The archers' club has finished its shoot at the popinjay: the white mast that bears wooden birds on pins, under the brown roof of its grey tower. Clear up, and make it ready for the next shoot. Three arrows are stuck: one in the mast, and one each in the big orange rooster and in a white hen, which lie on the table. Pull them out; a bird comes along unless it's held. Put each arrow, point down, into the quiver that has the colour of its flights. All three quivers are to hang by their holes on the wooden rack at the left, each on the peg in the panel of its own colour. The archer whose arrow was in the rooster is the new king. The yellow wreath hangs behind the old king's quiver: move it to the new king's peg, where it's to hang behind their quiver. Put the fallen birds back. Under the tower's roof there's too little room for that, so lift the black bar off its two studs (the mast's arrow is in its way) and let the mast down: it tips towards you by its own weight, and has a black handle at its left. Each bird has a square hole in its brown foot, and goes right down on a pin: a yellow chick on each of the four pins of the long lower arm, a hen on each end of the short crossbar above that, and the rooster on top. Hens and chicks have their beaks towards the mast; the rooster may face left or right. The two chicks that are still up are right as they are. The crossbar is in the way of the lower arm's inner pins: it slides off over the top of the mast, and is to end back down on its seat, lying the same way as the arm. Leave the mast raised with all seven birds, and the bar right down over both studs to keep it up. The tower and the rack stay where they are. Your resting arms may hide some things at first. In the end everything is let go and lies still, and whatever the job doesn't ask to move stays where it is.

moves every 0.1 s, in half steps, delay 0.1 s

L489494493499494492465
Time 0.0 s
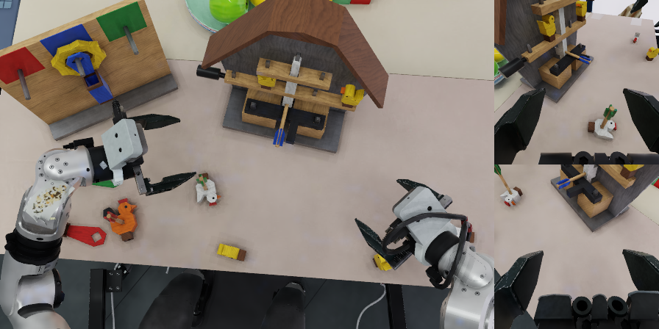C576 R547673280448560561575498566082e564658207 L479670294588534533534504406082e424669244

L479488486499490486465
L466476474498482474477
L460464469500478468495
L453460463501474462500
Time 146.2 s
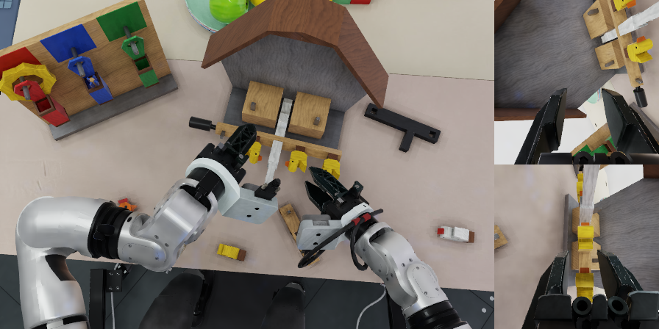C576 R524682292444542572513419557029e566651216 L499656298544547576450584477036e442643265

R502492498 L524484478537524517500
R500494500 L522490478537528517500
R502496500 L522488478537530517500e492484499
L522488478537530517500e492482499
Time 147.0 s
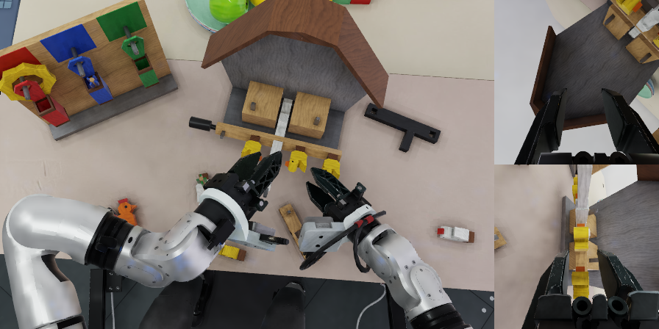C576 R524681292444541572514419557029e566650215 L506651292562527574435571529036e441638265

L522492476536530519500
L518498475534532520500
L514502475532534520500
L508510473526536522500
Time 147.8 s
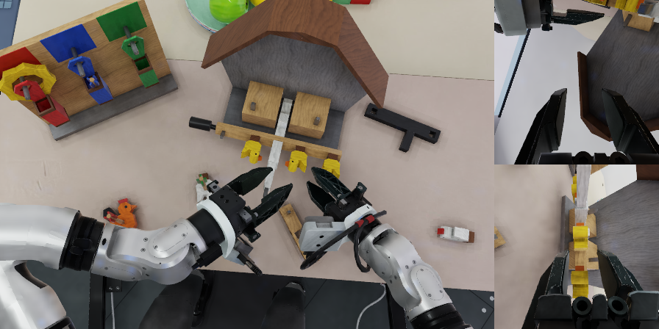C576 R524681292444541572514419557029e566650215 L510650284582524552443539572036e432631261

L490536473510538529500
L488538473510538529500e477490484
L486540477510536529500e481494485
L486534477512538529500
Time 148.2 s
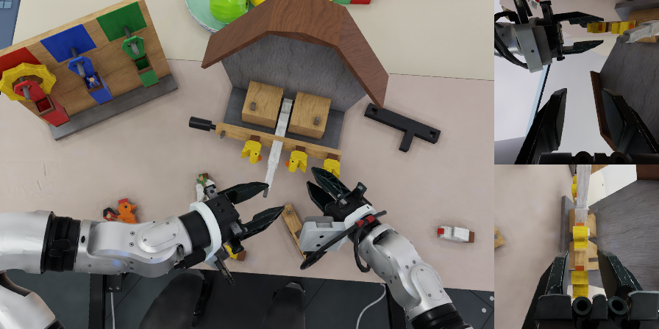C576 R524681292444541572514419557029e566650215 L510656279587536533456527586036e428628258

L486530477512538529500
L484534479512536529500
L482540479510534529500
L479542482508534531500
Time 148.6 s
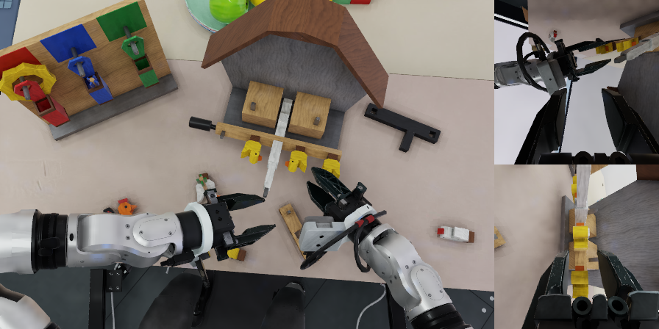C576 R524681292444541572514419557029e566650215 L509660273587548516475515596036e427626256

L477544484509532533500
L473550486509532535500
L473556486509530535500
L469558488507530536500
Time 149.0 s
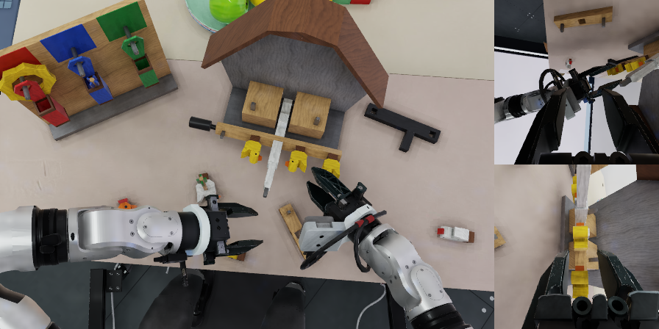C576 R524681292444541572514419557029e566650215 L506667269578563501493507600036e429624256

L469560490507528538500
L467560492507528538500
L467562490507526540500
L467558492507524536500
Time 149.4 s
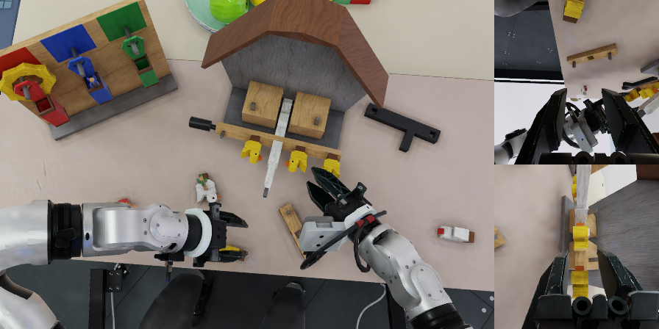C576 R524681292444541572514419557029e566650215 L502677265562578491510504599036e433623258

L469550494506520532500
L474540500506516526500
L482526503505510518500
L486522505503508514500
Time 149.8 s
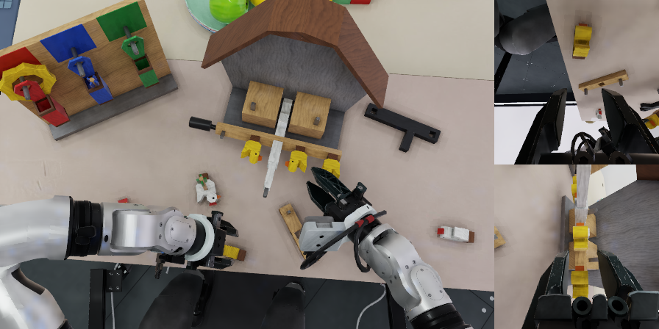C576 R524681292444541572514419557029e566650215 L499685262548586486522504598036e437623260

L486520505503506512500
L488520503503508514500
L488520503503506514500
L488520503503506512500
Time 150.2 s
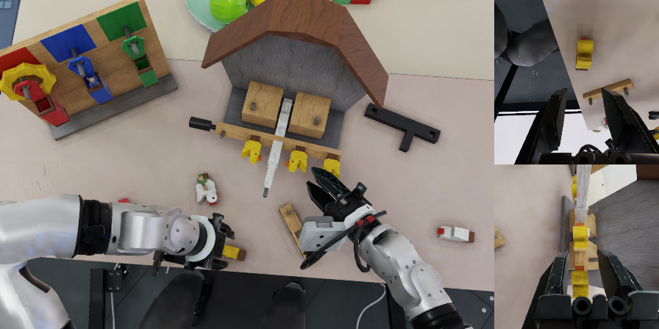C576 R524681292444541572514419557029e566650215 L498687261542589484527504596036e439623261

L486518503503506512500
L488518503503506510500
L490514505503504508500
L494508506
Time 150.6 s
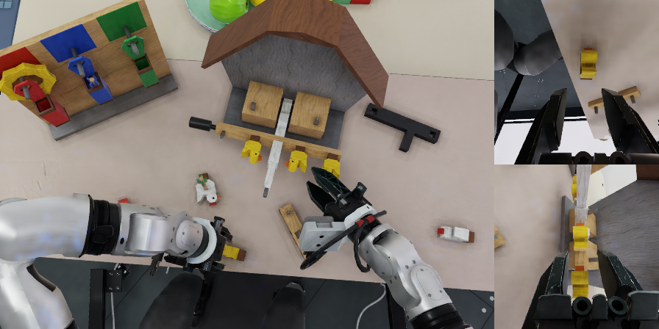C576 R524681292444541572514419557029e566650215 L497690261537591484530504595036e441623262

L496506506
L496504506
L496504506
L496504506
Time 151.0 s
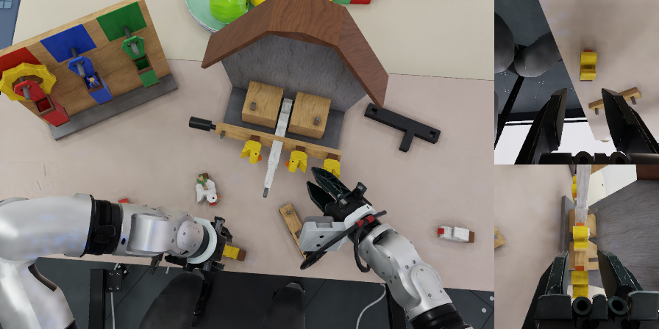C576 R524681292444541572514419557029e566650215 L497690261536592484531504595036e441623262

L498504506
L498502504
hold
hold
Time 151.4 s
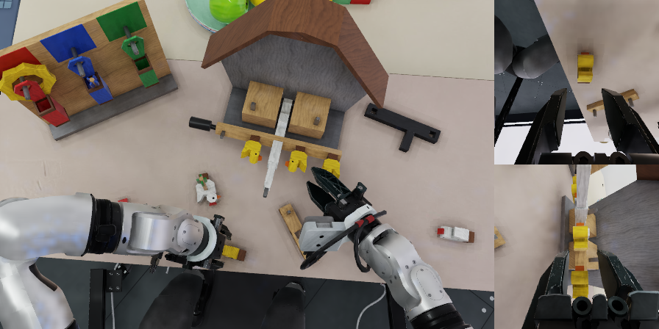C576 R524681292444541572514419557029e566650215 L496690262536592485530504595036e442624262

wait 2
L506514500
L510528501500502500500
L514538501
L514536503
